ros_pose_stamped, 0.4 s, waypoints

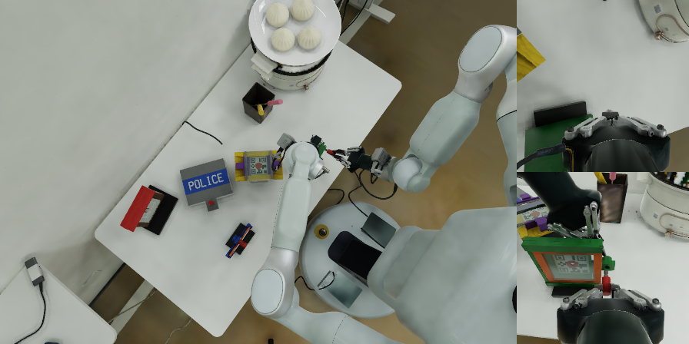R 373 -201 80, 71 5 -71, 7 -100 0, 14. L 442 -193 81, 0 -49 -87, 0 -87 49, 0. Camera 434 161 1176, 10 -13 -99, -80 -60 0
right_pose: {position: {x: 0.3728, y: -0.2013, z: 0.0797}, orientation: {x: -0.923, y: -0.030, z: -0.383, w: 0.014}}
right_gripper: {position: 0.0142}
left_pose: {position: {x: 0.4424, y: -0.1927, z: 0.0812}, orientation: {x: 0.967, y: 0.001, z: -0.002, w: 0.256}}
left_gripper: {position: 0.0000}

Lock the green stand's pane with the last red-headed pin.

right_pose: {position: {x: 0.3798, y: -0.2027, z: 0.0799}, orientation: {x: -0.923, y: -0.031, z: -0.383, w: 0.013}}
right_gripper: {position: 0.0000}
left_pose: {position: {x: 0.4426, y: -0.1936, z: 0.0816}, orientation: {x: 0.967, y: 0.001, z: -0.002, w: 0.256}}
